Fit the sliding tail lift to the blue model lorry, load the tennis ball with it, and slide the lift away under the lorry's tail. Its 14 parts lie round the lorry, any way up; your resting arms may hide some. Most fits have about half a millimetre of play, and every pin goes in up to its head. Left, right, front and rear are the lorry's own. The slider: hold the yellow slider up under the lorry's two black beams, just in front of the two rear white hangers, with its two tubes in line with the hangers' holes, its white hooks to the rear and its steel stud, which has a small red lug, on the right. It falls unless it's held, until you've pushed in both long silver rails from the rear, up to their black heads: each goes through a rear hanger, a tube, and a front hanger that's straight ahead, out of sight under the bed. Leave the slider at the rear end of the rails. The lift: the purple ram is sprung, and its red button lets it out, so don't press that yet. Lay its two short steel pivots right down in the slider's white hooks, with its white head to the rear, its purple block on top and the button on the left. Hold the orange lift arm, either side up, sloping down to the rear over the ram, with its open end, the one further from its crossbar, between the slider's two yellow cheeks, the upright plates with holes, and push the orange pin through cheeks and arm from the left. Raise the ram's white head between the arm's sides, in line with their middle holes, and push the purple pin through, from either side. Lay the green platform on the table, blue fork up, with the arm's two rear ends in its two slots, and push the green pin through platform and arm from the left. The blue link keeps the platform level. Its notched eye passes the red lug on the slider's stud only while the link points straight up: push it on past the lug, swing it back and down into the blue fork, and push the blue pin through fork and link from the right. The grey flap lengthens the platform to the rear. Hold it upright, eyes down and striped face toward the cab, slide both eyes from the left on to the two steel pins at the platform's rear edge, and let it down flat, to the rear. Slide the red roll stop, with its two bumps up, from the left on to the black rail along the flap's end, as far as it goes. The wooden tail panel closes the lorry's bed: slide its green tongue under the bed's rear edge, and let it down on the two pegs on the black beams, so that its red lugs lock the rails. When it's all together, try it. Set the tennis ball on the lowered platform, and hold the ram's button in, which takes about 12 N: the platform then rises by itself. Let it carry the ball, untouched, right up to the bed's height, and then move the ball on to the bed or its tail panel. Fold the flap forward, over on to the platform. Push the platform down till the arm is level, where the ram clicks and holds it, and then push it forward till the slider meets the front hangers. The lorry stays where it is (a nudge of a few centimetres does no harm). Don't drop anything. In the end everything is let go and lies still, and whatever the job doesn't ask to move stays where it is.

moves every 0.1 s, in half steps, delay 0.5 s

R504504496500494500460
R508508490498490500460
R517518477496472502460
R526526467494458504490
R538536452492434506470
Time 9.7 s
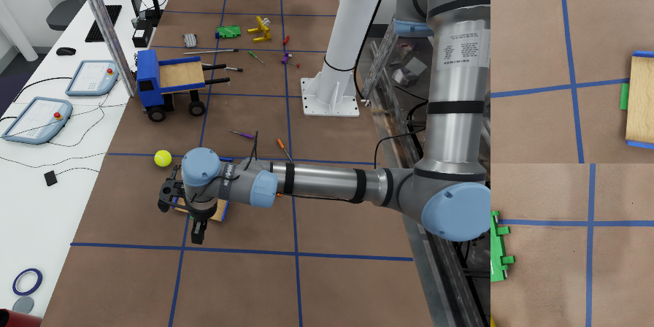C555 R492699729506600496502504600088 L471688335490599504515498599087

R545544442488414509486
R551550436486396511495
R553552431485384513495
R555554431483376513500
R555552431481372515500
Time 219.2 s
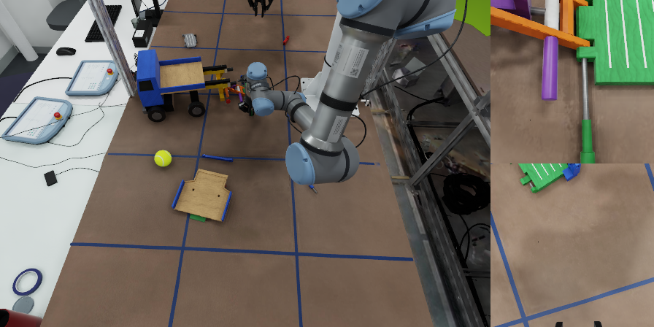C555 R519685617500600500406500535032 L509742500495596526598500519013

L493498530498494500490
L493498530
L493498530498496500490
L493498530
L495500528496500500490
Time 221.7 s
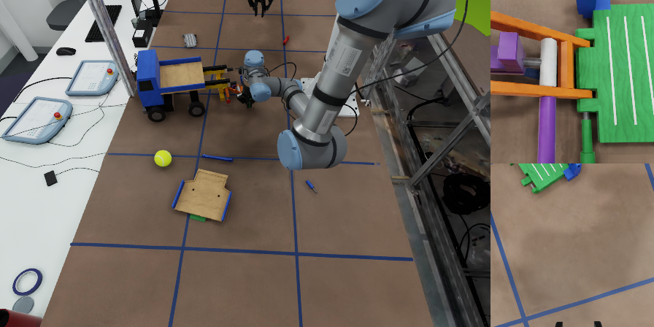C555 R519685617500600500406500535032 L506742514495598521598501520013

L496496508498518500490
L498498506498516500490
L498496506500512500490
L496496504500508500490
L498496502
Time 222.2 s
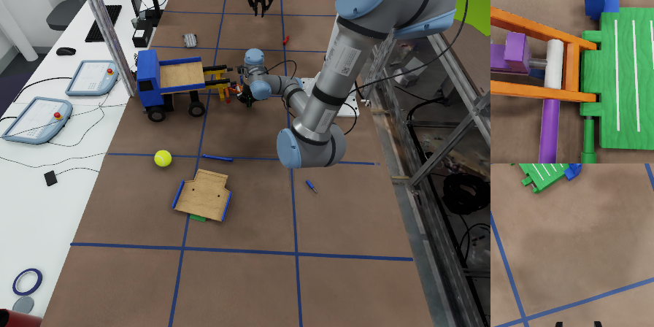C555 R519685617500600500406500535032 L506742515495598519597501524013

L498496502
L498496502
L498496502
L498496502
L498496502
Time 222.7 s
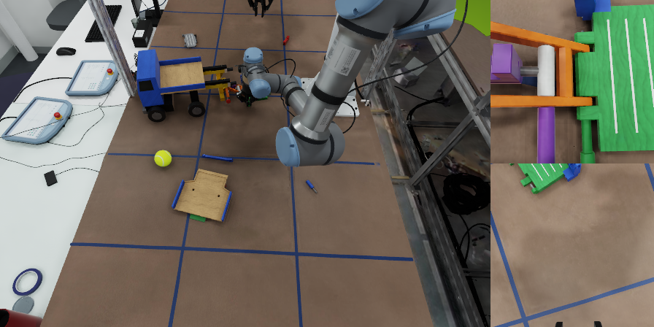C555 R519685617500600500406500535032 L506742515496598518598501518013

L498496502502500500514
L498496502502500500509
L498496502502500500509
L498496502502500500509
L496498500500500500506
L496498498
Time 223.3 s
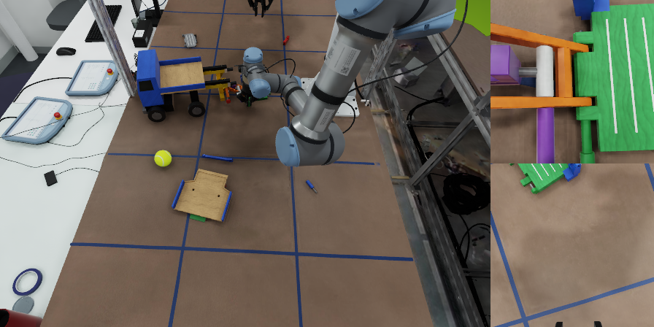C555 R519685617500600500406500535032 L506742515496598518599501517013

L496498498
L496498498
L496498498
L496498500
hold
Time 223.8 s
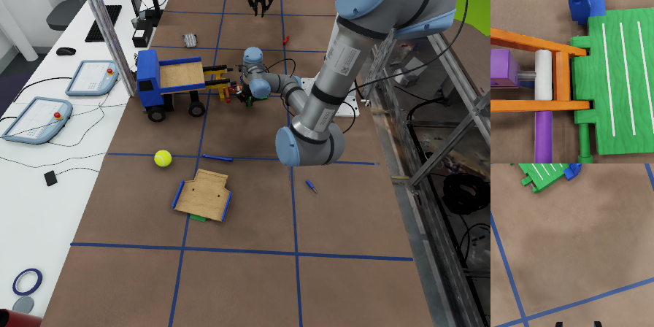C555 R519685617500600500406500535032 L506742516496598518599501517022

hold
hold
hold
hold
L502490498
L502480496
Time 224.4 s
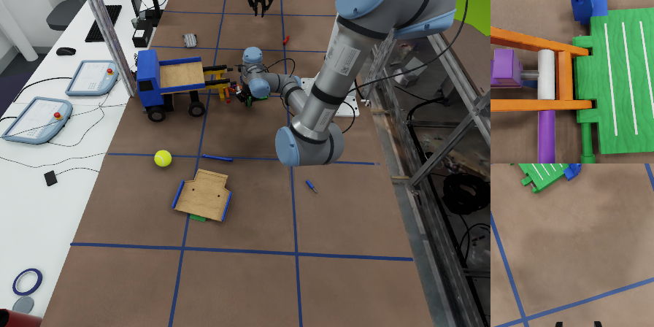C555 R519685617500600500406500535032 L506742516496598518599501517022

L504452490
L503428486
L503410476498490498500
L502400466498480496500
L493408432494460492500
L483420401492442490500
L469442357489424488500
L460462324487412487500
L450480298487406487500
